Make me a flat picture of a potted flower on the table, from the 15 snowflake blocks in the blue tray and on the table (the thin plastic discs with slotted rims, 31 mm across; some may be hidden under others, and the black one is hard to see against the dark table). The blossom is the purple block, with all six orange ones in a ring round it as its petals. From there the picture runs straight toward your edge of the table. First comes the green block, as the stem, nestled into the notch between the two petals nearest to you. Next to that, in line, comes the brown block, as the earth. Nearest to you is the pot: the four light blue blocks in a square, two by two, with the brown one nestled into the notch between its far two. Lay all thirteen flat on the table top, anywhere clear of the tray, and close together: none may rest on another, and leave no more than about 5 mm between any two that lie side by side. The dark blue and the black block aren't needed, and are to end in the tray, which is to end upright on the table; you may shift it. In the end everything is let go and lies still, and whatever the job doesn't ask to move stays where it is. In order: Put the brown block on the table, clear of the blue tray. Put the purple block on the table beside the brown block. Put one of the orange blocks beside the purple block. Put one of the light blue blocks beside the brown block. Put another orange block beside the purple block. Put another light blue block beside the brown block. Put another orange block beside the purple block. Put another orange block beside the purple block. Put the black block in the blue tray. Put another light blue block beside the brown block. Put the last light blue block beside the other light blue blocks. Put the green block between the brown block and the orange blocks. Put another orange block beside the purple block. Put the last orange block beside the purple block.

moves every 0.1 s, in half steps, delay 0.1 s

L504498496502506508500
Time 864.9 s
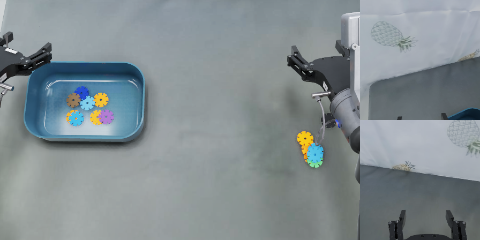C575 R556674331490556582599501512071e568670203 L430674336529556577594498466071e421667210

L507496492507512516500
L511492485507518524493
L513490481508520528493
L513484479508522534491
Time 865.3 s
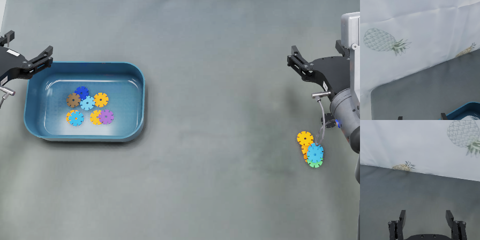C575 R556674331490556582599501512071e568670203 L431672334529556578590511458067e416665208

L515486477506524536495
L516486475485530543493
L516488473465532550495
L511476481453534555493
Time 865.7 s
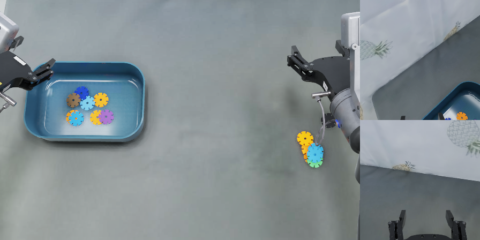C575 R556674331490556582599501512071e568670203 L434671329527568568575529441058e402655211

L511480481445536553500
L501480486443536550494
L501484482437536546500e472276668
L497486476434534542493e502260656
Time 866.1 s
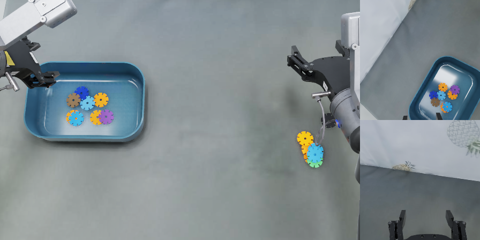C575 R556674331490556582599501512071e568670203 L440670324518592535549523416051e384630237

L486486469429534544495e531238650
L472498464442512540500e531284610
L460508462456488535500e533284578
L450534469472456528500e544276557
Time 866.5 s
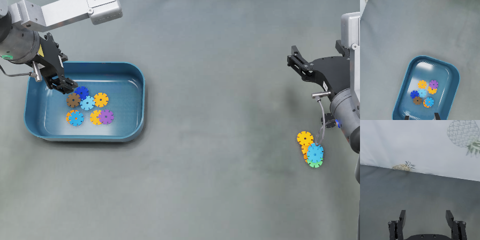C575 R556674331490556582599501512071e568670203 L449672319512599508532504405045e385610254

L448562475483430523500e543326541
L443588477487408523500e538384534
L437610478489392523500e538426534
L430610476487392523500e538442534
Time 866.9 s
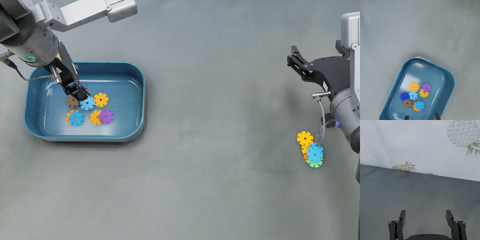C575 R556674331490556582599501512071e568670203 L453678317511599503545497411045e389594261

L426608474487396525500e536456534
L424586475487414525500e532464526
L426564476489434525500e523474521
L439540482491458521500e515482513
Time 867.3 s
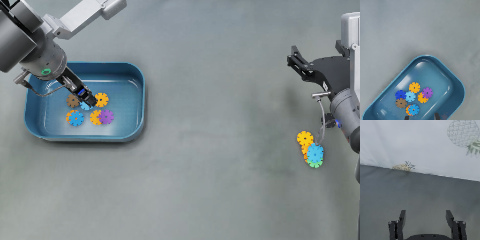C575 R556674331490556582599501512071e568670203 L450689315507600502573496432045e392589264

L465516492497484512500
L492500502
hold
hold
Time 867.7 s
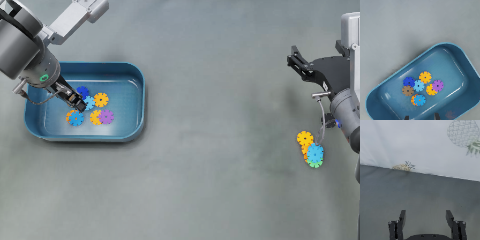C575 R556674331490556582599501512071e568670203 L444693314500600500582500442045e394587265

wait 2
L495522510498500498500
L487546521496500496500
L478568527494498494500
L476574530494498492500
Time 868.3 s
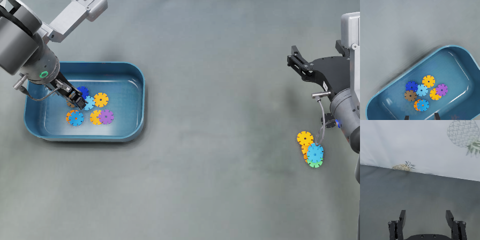C575 R556674331490556582599501512071e568670203 L442698317502600499581498442045e395590267

L481560521496498494500
L487542513
L492522504
L496510500
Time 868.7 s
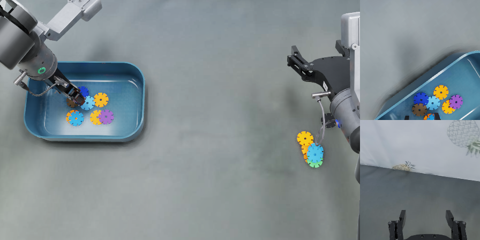C575 R556674331490556582599501512071e568670203 L439708321506600497581494442045e397595270

hold
hold
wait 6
L500506500
L500512500
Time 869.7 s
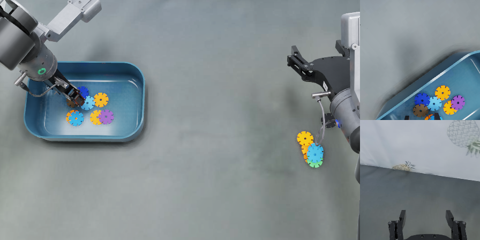C575 R556674331490556582599501512071e568670203 L439709321505600497582494442045e398596270

L498514498
L498514498
L498516498498500500500
L500514498
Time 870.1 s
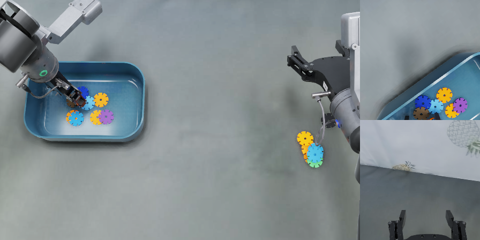C575 R556674331490556582599501512071e568670203 L439711321506600497581493442045e398597270

L498510498
L498506498
L498506498
L500508498
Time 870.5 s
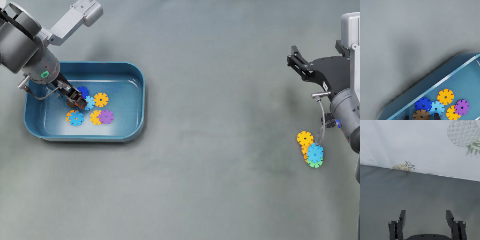C575 R556674331490556582599501512071e568670203 L439713321506600496581493442045e399598271

L500508498
L498508498
L498508500
L498508500
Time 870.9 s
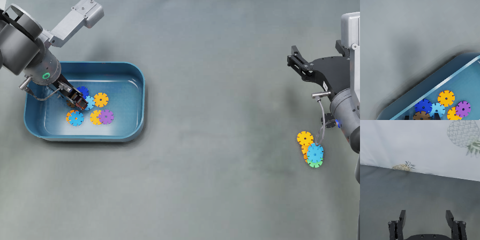C575 R556674331490556582599501512071e568670203 L439714321506600496581493442045e399599271

L500500500
L500500500
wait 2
L498500496
L498500494
L498502494500500500491
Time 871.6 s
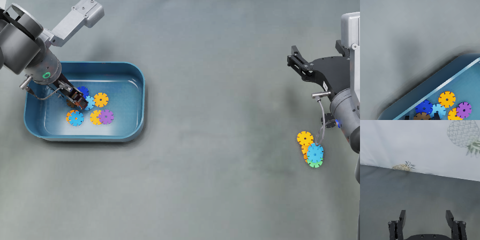C575 R556674331490556582599501512071e568670203 L439715321506600496581493442045e399599272

L498506496500500500491
L498506496500500500483
L498504496498500500488
L500502494498500500492
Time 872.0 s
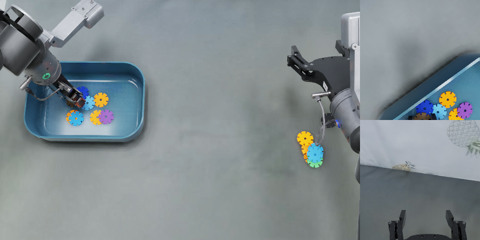C575 R556674331490556582599501512071e568670203 L439715321506600497581494442031e399599271

L498502494498500500495
L498502494498500500495
L498502494498500500495
L500482496500500500505
L498462496
L500436504
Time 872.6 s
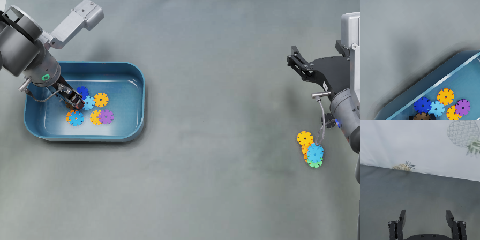C575 R556674331490556582599501512071e568670203 L439713320505600495581493442030e399598271

L500422508
L503426510
L501434510
L502460508
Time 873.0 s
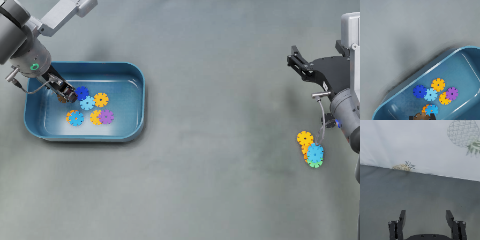C575 R556674331490556582599501512071e568670203 L439701319505600495581493442030e396592268

L502482508
L500494504
L500496504
L500496504
L500496504
hold
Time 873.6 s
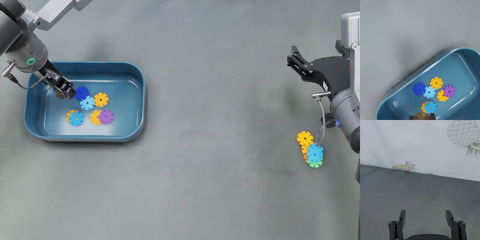C575 R556674331490556582599501512071e568670203 L439698320506600496581493442030e395591267

hold
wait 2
L521498491500514500500
L541496481502530500500
L578492467502548498500
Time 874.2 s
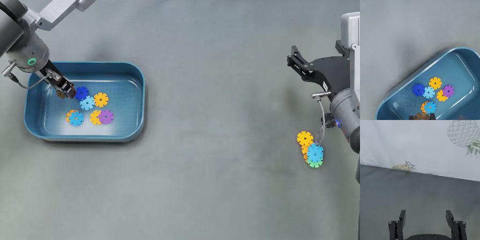C575 R556674331490556582599501512071e568670203 L441697320505600496577494437030e396590267

L598490458504556500500
L611488451504566500500
L611488451502572500500e560466538
L611488451502576500500
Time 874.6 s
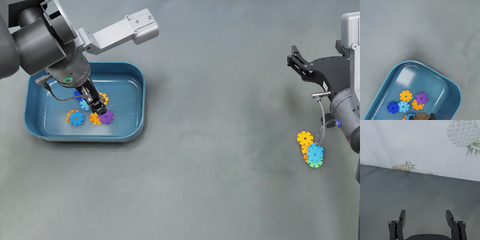C575 R556674331490556582599501512071e568670203 L460695312504600497545496411030e402586272

L609490451504580502500
L607494449504582502500
L607498449504582502500
L603516452502578504500e588506533
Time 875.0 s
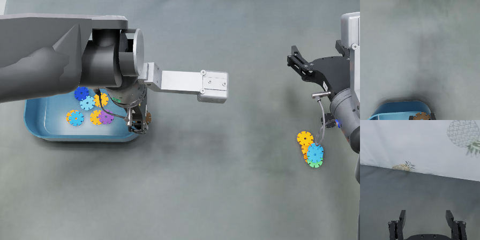C575 R556674331490556582599501512071e568670203 L482693303503600499490499401030e418580280

L601532452502576504500e590526533
L589562454498568500500
L570582462498562502500
L535580476500550504500
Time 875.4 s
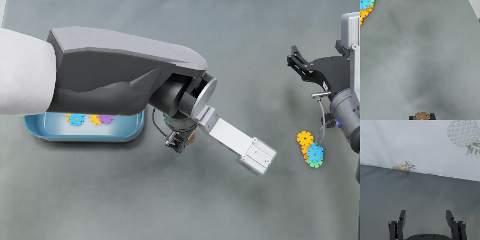C575 R556674331490556582599501512071e568670203 L501700296502600500441501419030e435583285

L517568483500544504500e527560510
L504550492500524502500e498560508
L505538486496506498500
L502522494
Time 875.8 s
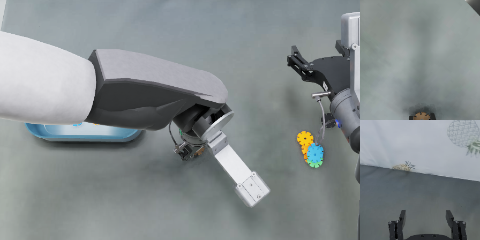C575 R556674331490556582599501512071e568670203 L504712294500600501423501436030e442592287

L500512498
L500508496e486528501
L502506496e482530499
L502506492
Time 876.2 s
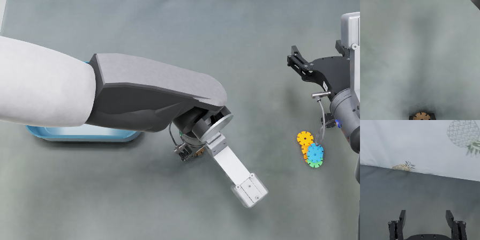C575 R556674331490556582599501512071e568670203 L504714294500600501422501437030e441596288

L502504496
hold
hold
hold
